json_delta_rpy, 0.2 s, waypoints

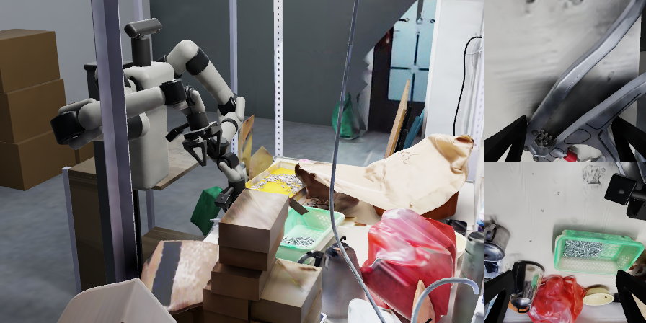R 305 -197 286, 31 -1 -95, 1 100 -1, 90. L 328 -17 18, 7 -2 -100, -98 18 -7, 74. Camera 913 -1593 828, -32 88 -34, 94 34 0

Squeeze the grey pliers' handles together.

{"right": {"grip": 0.99}, "left": {"position": {"x": -4.0, "y": 2.5, "z": -1.8}, "rotation": {"roll": 0.5, "pitch": 0.5, "yaw": 0.1}, "grip": 0.78}}
